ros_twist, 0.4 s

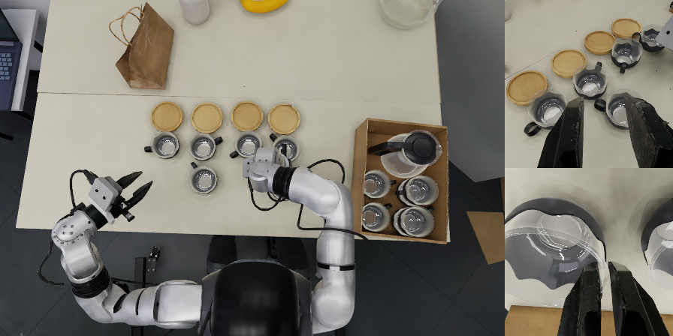R 282 -70 60, 0 -30 -95, 100 2 -1, 4. L 232 251 213, 69 -58 -44, -64 -77 1, 26. Camera 142 1 896, 18 2 -98, 3 -100 -1

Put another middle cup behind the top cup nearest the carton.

right_twist: {linear: {x: 0.000, y: -0.001, z: -0.040}, angular: {x: 0.01, y: -0.01, z: 0.01}}
right_gripper: {position: 0.000}
left_twist: {linear: {x: 0.000, y: 0.000, z: 0.000}, angular: {x: 0.00, y: 0.00, z: 0.00}}
left_gripper: {position: 0.027}
